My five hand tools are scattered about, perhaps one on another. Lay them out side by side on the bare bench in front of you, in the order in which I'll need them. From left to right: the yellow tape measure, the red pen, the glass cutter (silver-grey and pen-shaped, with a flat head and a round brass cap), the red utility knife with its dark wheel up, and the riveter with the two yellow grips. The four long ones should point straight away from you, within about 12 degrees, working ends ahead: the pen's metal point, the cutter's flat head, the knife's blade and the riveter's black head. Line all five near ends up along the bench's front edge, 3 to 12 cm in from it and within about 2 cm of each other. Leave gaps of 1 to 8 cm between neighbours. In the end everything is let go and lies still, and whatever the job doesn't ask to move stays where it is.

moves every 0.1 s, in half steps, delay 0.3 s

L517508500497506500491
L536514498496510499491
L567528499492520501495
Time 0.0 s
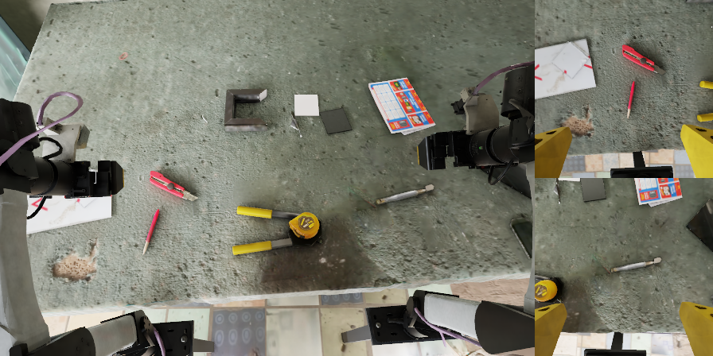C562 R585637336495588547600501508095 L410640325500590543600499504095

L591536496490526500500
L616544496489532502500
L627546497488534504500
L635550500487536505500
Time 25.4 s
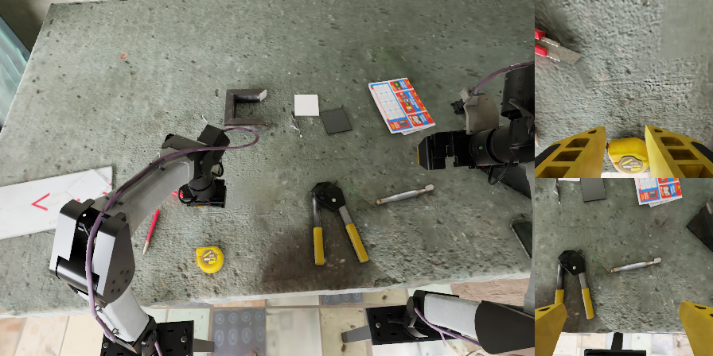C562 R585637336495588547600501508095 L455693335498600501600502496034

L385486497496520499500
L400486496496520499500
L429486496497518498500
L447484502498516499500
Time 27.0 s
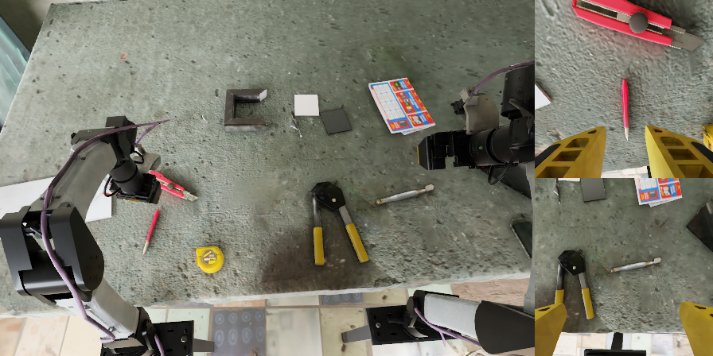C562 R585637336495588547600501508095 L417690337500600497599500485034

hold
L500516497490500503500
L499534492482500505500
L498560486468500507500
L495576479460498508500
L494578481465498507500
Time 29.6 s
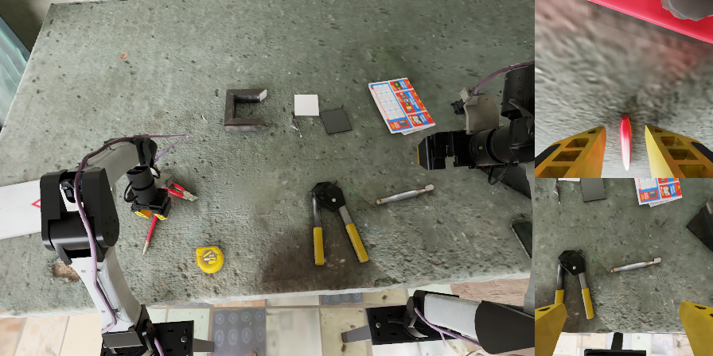C562 R585637336495588547600501508095 L417713334497596473599499486034

L500500500500500500492
L500500500500500500492
L500500500500500500492
R500512503497510500460 L500480500
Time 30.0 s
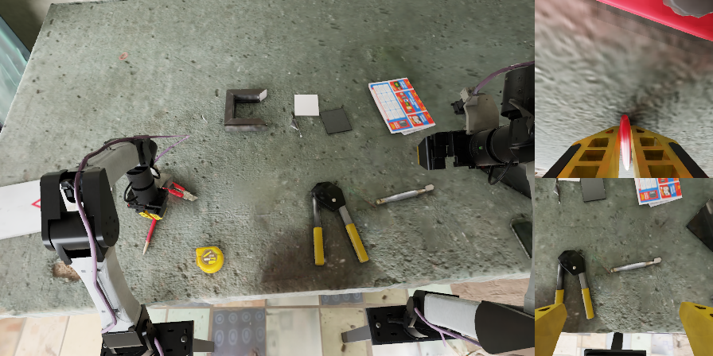C562 R585637336495588547600501508095 L417713334497596473599499486009

R503526507496518499460 L500458500
R506550512490536500467 L502420497500504500492
R509566519488550499488 L504384501502508501492
R513584526486572500494 L517374500507526500492
R517598534484588501500 L531382490506542499492
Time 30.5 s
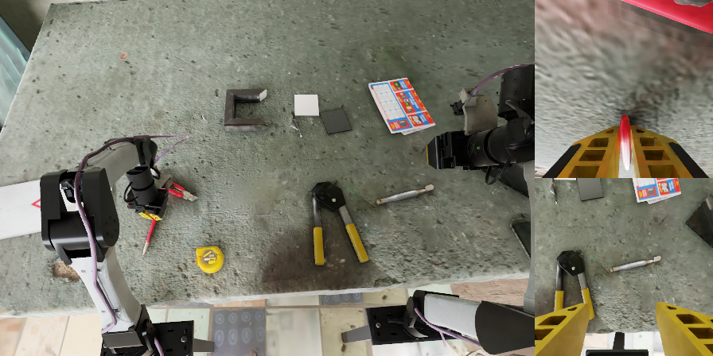C562 R585639336496589546600502506055 L417713333497596472599499486009

R523614541482600505500 L551420470501570498492
R526622543481608506500 L562450461498588499492
R526620540484612508500 L569472458500604500492
R522618538487612508500 L569478458501610498492
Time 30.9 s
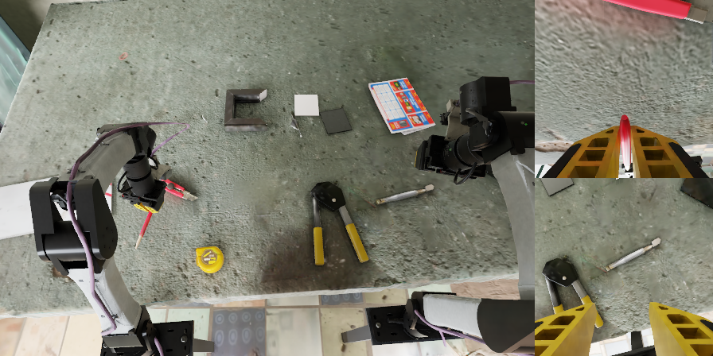C562 R584654338508594534597501475044 L420698333493596474597500474009

R517606532490602510500 L568480470505614496492
R515598528493594510500 L569480478508614496492
R512582521494580508500 L570482481509616494492
R511572515494570508500 L573484480509616494492
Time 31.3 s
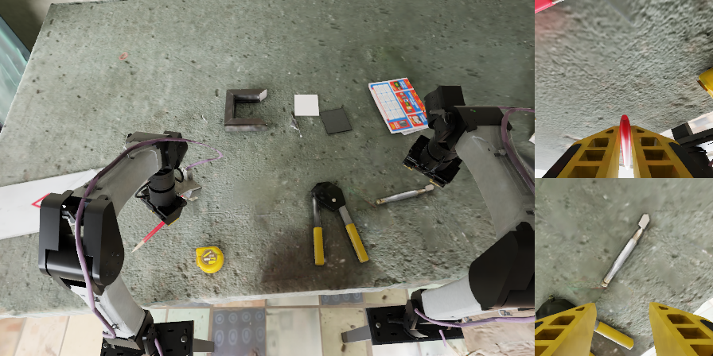C562 R587673344516598515572499431044 L432695323481595476572497431009

R511556508497556508500 L574486482507616493492
R508546503495544507500 L577486481507616493492
R505530496497528505500 L580486483507616493492
R503520492495518504500 L582486482507616493492
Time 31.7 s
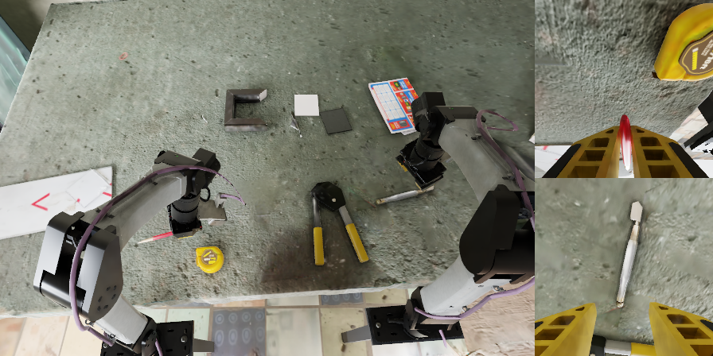C562 R588686349516599507543500410044 L443695316473596490522496403009

R503514490494510501500 L584484481507616493492
R505512486493508500500 L585484480505616493492
R505512486493506500500 L587484478505616493492
R505512486493504500500 L588486476505616493492
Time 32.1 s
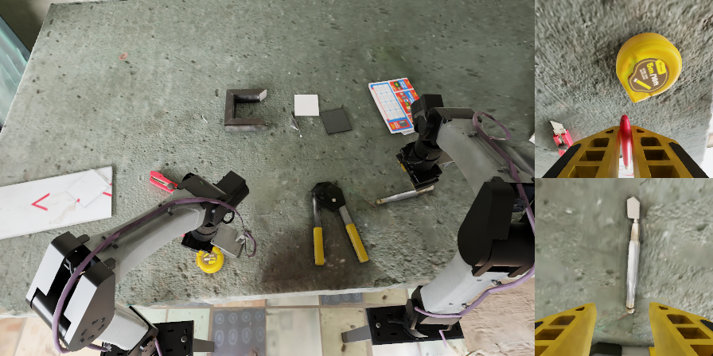C562 R588689350514599506531502405044 L455695310473596506465496407009

R505512486493504500500 L582490477505610493492
R504510488493502500500 L581490479504604491492
R501506491 L568516487504584491492
R502502494 L560538491504570491492
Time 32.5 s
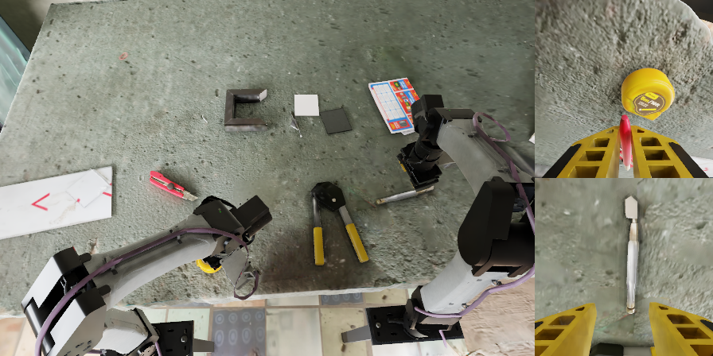C562 R588689350514599506528502404044 L467695304481597518419495441009

R501500496 L544556497504546491492
L539562503503530490492
L536550508503518490492
L535534510504512488492
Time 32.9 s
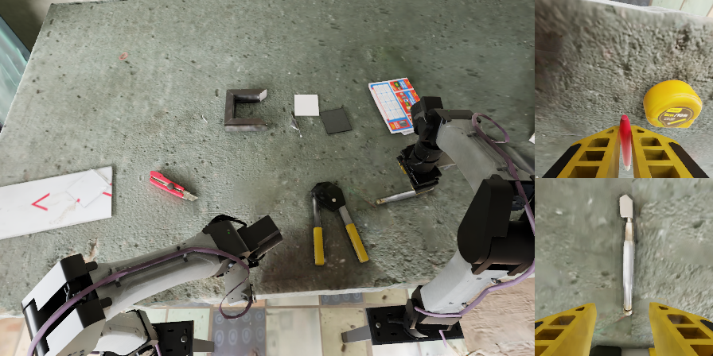C562 R588690349514599504528500404044 L473700300489597524403495477009

L533520509505508486492
L529516508504506488492
L525518506501506491492
L522518503500506493492
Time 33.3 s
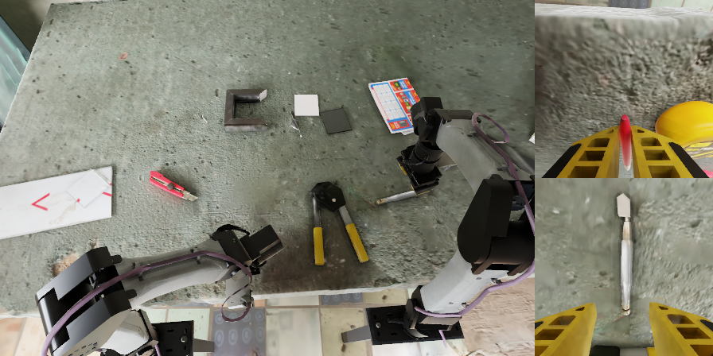C562 R588690349514599503528499404044 L475708300491597525401495485009

L520510502500506493492
L519502501500506493492
L520498502501504491492
L519496501500504493492
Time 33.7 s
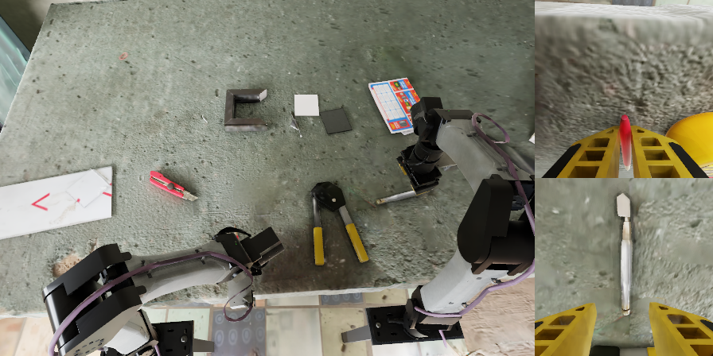C562 R588690349514599503528499404044 L476712301492596525401496485009

L514498500499504494492
L510498500
L507498500
L504498501
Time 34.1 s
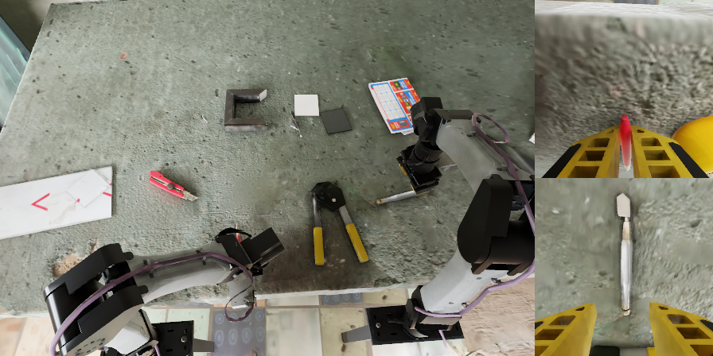C562 R588690349514599503528499404044 L477712301494596526401498486009

L503496502
L503496502
L503496502
L503496502
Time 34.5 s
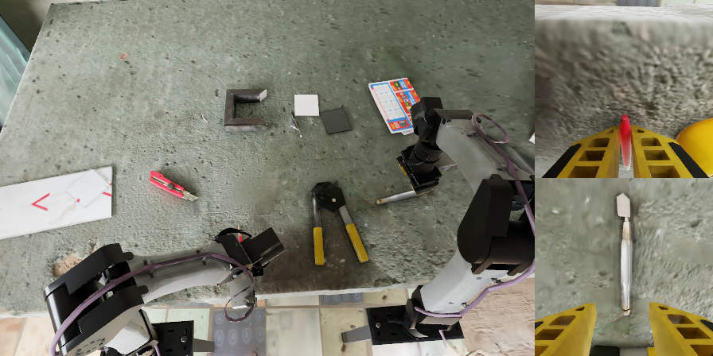C562 R588690349514599503528499404044 L478712301496597525401499488009

L503496502
hold
hold
hold
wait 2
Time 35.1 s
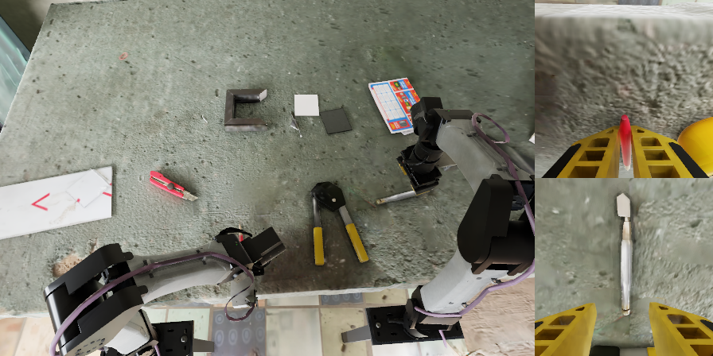C562 R588690349514599503528499404044 L478712301496597526401499488009

R503518500498500506500 L498500499500500500518
R504536498496500512500 L498500499500500500518
R505564496495500518500 L498500499500500500515
R502586494494498525500
R495592494495498524500 L498484499
R492584501499496519500 L498468499
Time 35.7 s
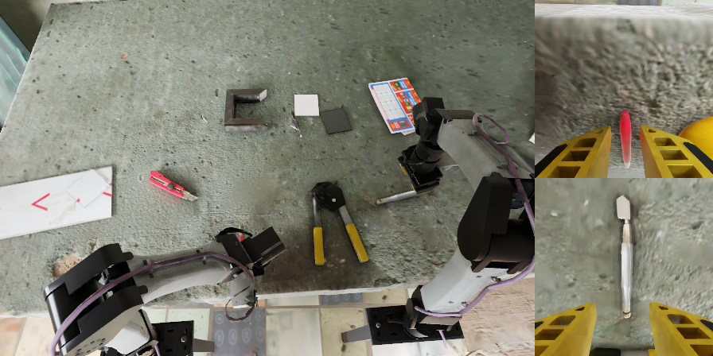C562 R590692349512599502527498404044 L478712301496597526401499488025

R487564508504496512500 L499444502
R487550511506496509500 L502426501
R490538507505496506500 L500428500
R490530503505498506500 L492440497
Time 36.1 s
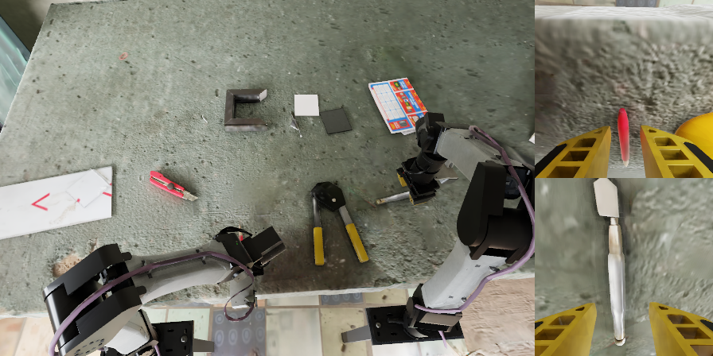C562 R591704347504600496526495403044 L478711301495597525401498488025

R491522499504498505500 L487466494
R491516496 L486484492
R491512496 L489492495
R492510494 L494492498
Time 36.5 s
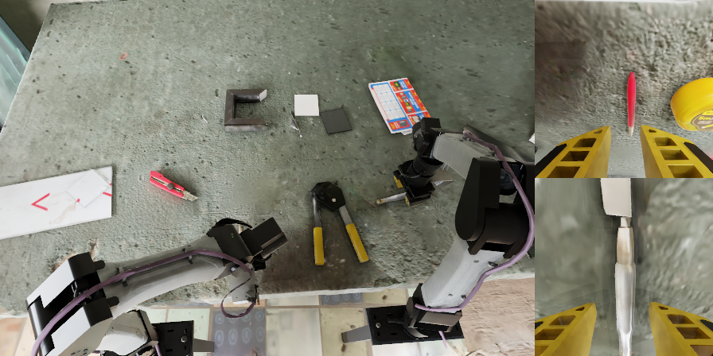C562 R590710349503600498526498404044 L480700302498596527401501488025

R491510491498498506500 L497492500
R493508493 L500492500
R495504497 L502494501
R497504498 L502496501
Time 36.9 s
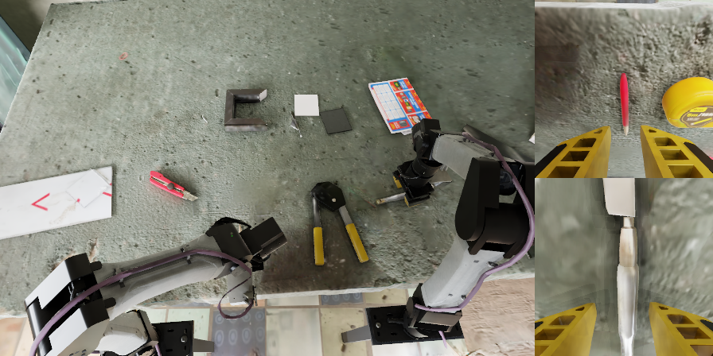C562 R590711349503600500527499404044 L478699301495597525401498488025

hold
hold
hold
hold
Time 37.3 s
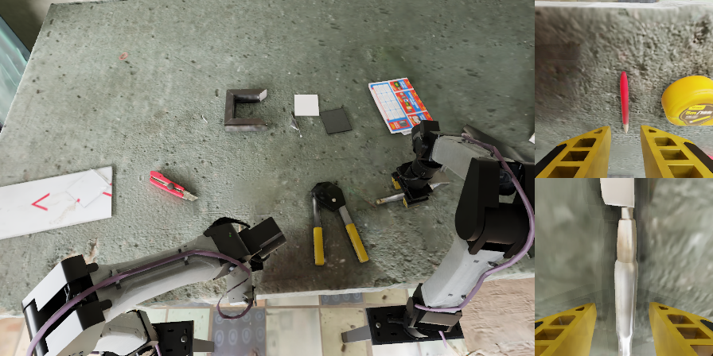C562 R589712348501600499527499404044 L478698301496597525401499488025

hold
R503498500500500500460
R503500500500500500460
R502500501500500500476
R500500500501500498486
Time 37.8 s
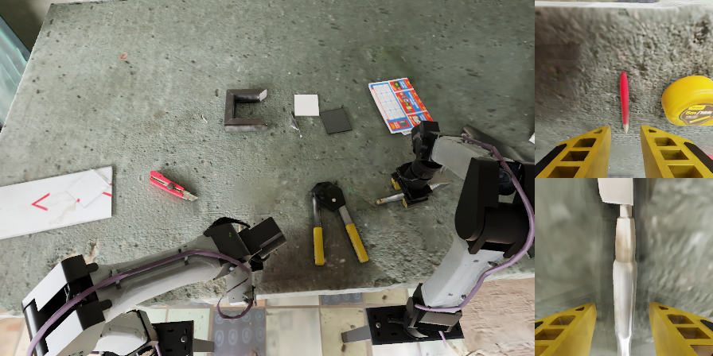C562 R589712348500600499527499404034 L478698301496597525401499488025

R500498500501500498486
R500498500501500498486
R500478500 L488498514500494500534
R500458500 L474496526500488500534
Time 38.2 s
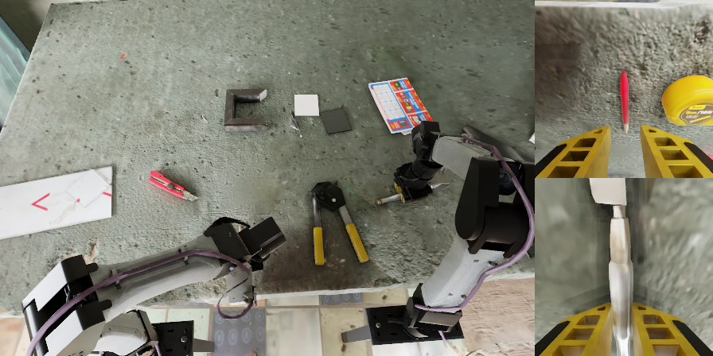C562 R589712348500600499527499404014 L478698301496597525401499488025

R496422499501498498490 L452494547500478500519
R490386500 L435490564500470500500
R466376496506486499490 L416490580500464500500
R444388482504478498490 L405488592499460502500
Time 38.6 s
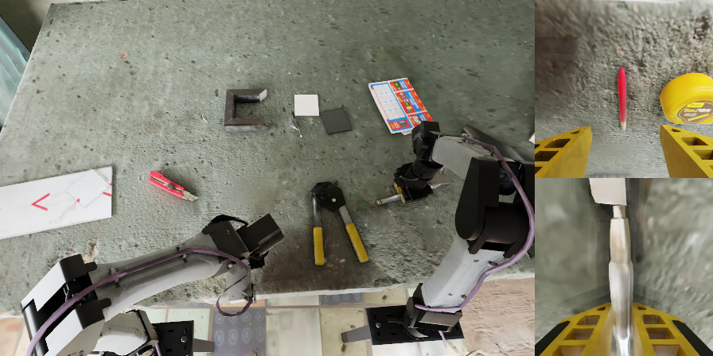C562 R589712348500600498527498404014 L477698302496597525401499486059

R401428457498462499490 L396488598499456502500
R376458447496450499490 L398490599498450503500
R410474458498462499490 L431504564497468505500
R456480472498480499490 L463512525494486505500
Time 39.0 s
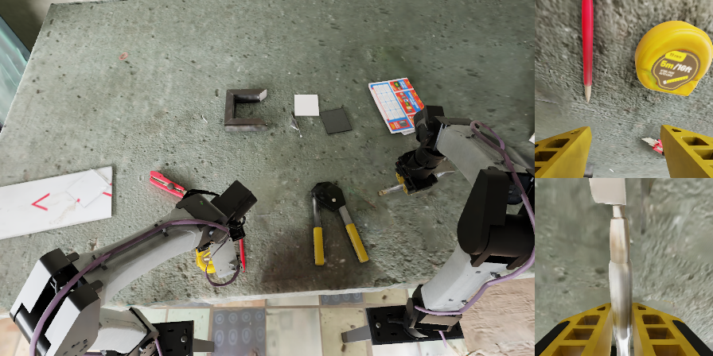C562 R584697348500600501534501406014 L462695317490596525408501461060

R496480488 L491516496494500505500
R506480495 L496514492494502505500
R505480493 L497514493495502504500
R503480495 L497514493495502504500
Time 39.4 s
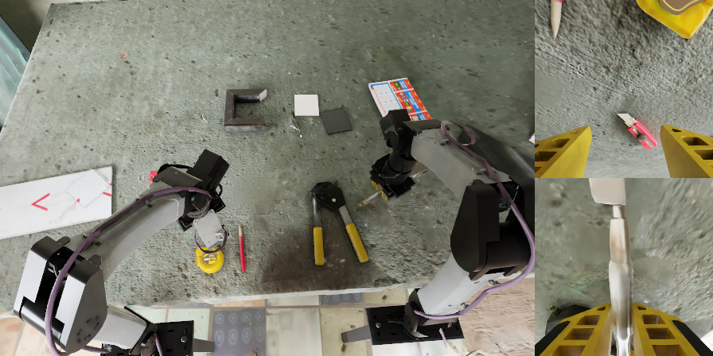C562 R570695343500600498552498414014 L452693328486596524417502444060

R503482495 L498514496495502504500
R504486498 L498512496495502504500
R503494500 L498508496
hold
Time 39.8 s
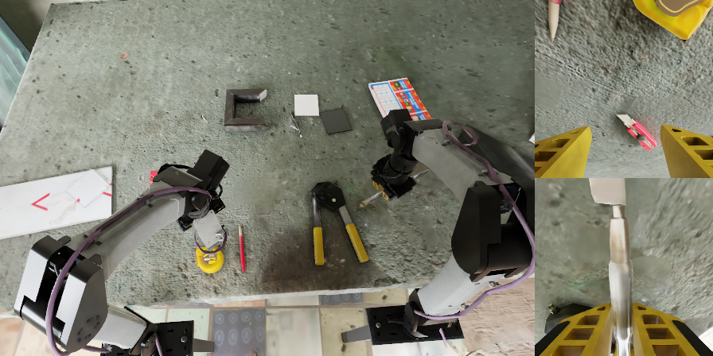C562 R570694342500600498552498414014 L452694328486596523417501444060

hold
R499500504
hold
R499500504
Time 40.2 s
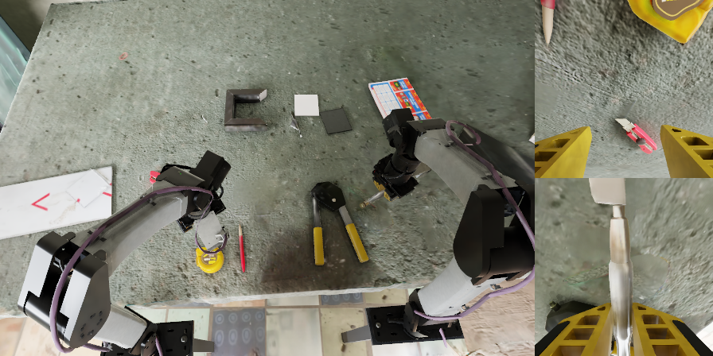C562 R570693342501600499552499414014 L451695327485597521417499445060

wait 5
R484500498500494500490 L487498511500488500500
R467500491500488500490 L474496523500476500500
R435502481500474500490 L451492549501464498500
R409502470500464500490 L435486571504458498500
R378502458500452500490 L415482592504454498500
R362502446499446502490 L404480601504454498500
R348502441499440502490 L402482600503458500500
R345502442499440502490 L405484592501462498500
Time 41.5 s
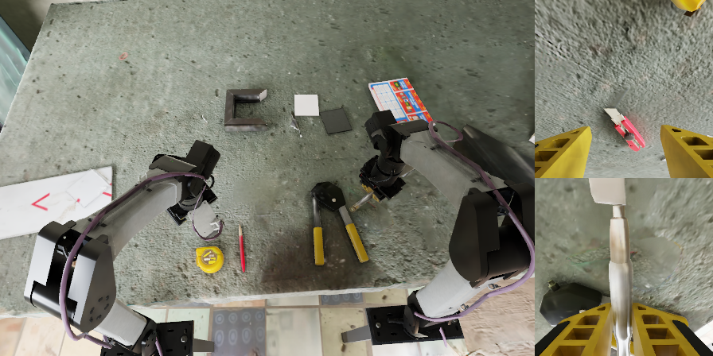C562 R560693340501600500563499422014 L444694334482597518426498433060

R343502445499438502490 L422486575500470500500
R342510447497438498490 L433488563498474499500
R347516443493438495490 L449492545498480499500
R351518441493438495490 L460494533498484499500
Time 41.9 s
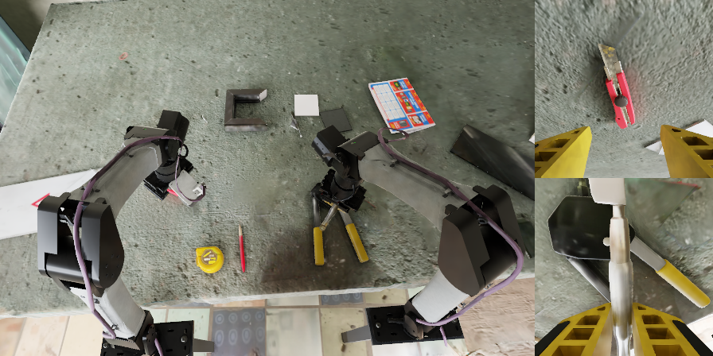C562 R535691331500600502586501448014 L429692350478597515442500419060

R370518445495444494490 L474496516498488499500
R385518448495448494490 L484498508500492500500
R415542457493458493490 L490498503500494500500
R438566466494466491490 L492498504500494500500
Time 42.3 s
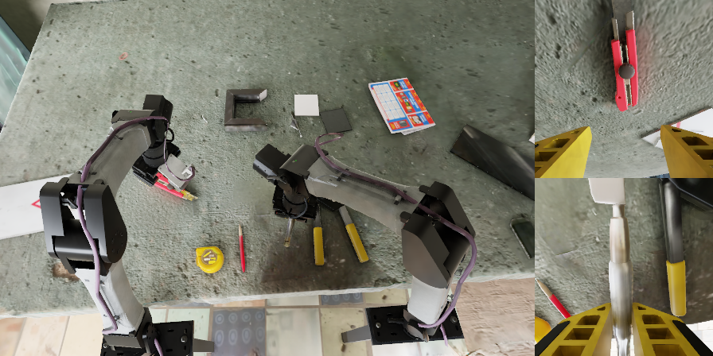C562 R507691324498600503598502481014 L422691358477597513449499414060

R471586475494480491490 L491498506503494500500
R483590486495488494490 L493498507503494500500
R490574493497494498490 L493498507503494500500
R495564494 L494498508
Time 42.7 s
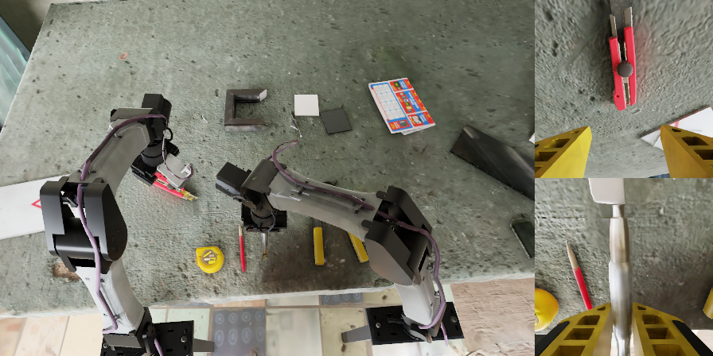C562 R492696318500600502600500503014 L421691358477597511450498414060

R496556492 L497500505
R499552492
R500552490
R503552490
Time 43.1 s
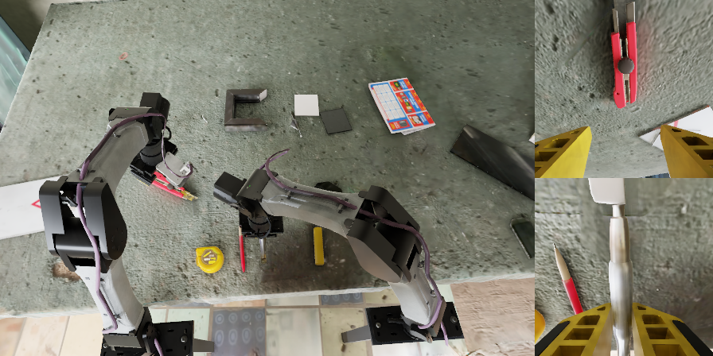C562 R491703318500600502600500506014 L420691359477597512452499412060

R504546488
R504538488
R504532488
R505530486496498495490
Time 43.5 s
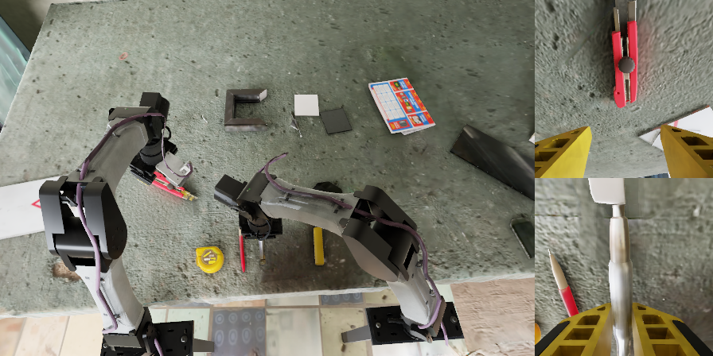C562 R490707318499600502600500506014 L420691359477597512452499412060

R506530487496498495490
R508530486496498495490
R506528487496498495490
R501516491
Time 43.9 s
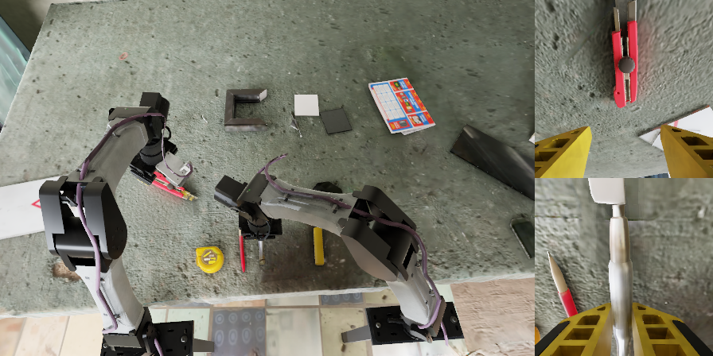C562 R490708319499600502600501506014 L420691359477597512452499412060

R498506496
hold
hold
hold
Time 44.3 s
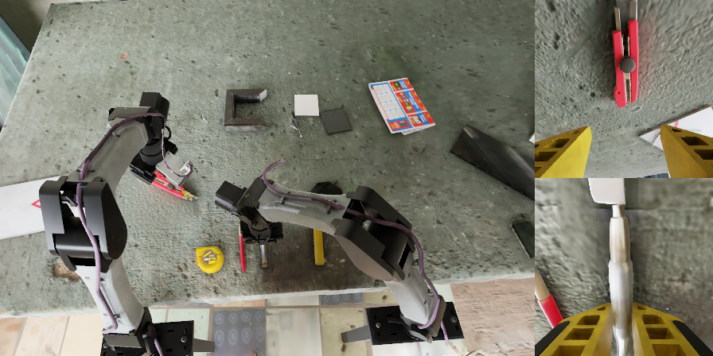C562 R491712317502600501600498507014 L420691359477597512452500412060

hold
R501498498499500502518 L496522499
R501498498499500502518 L493540500
R500496500499500502516 L490568500
R499494502 L491582506
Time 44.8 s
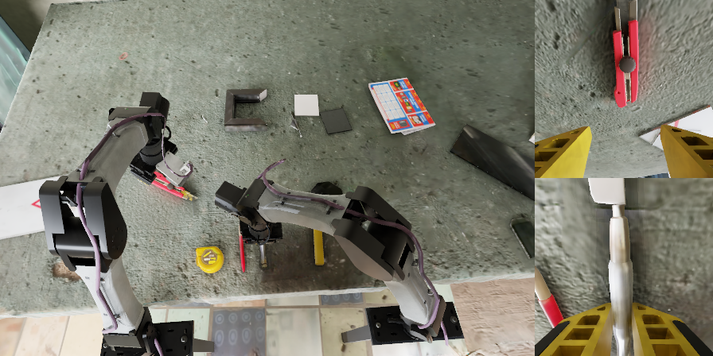C562 R491712317501600501600499507015 L420691359477597512452500412060

R497480500 L495582511
R498464503 L497572515
R498442503 L499550519507502500500
R498422503 L502534518507502500500
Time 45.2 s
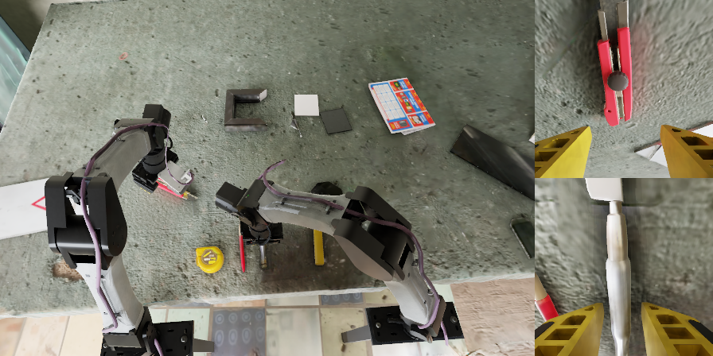C562 R491712317502600500600498507031 L419700357477597509453497412060

R498416503 L501524516
R502418501 L500520510
R506440499 L501514506
R507458497 L502508504
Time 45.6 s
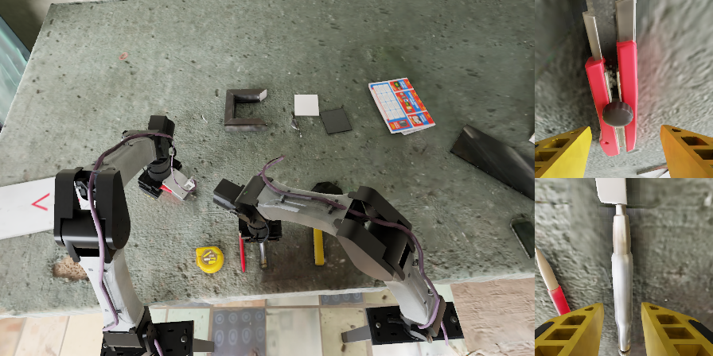C562 R491709317502600500600498507031 L418710358477597510453498412060

R508472499 L500504503
R504474501
R500474503
R499474502
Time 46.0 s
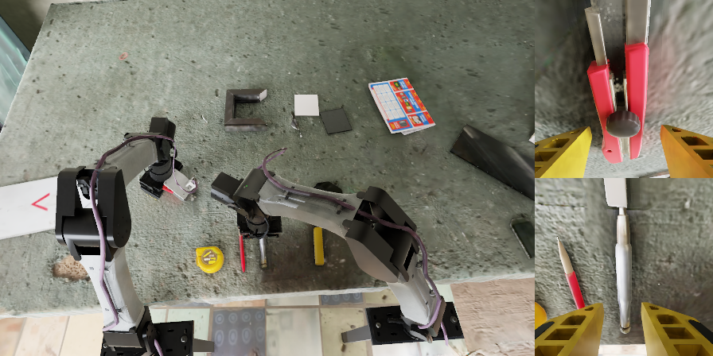C562 R490702317502600500600498507031 L418712359477597511453499411060

R498476503
R498480503
R499490502
hold
